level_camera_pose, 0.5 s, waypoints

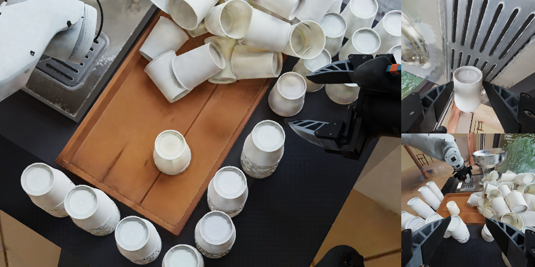R 141 771 263, -77 57 27, 42 15 89, 70. L -286 903 436, -39 84 37, -29 27 -92, 57. Camera 959, 0 96 28, 100 0 0
R535693316423557527542515589070 L429726359461584537471527408057

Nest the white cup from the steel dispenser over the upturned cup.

R535693316422557527542515589071 L429726359461584537471527408046
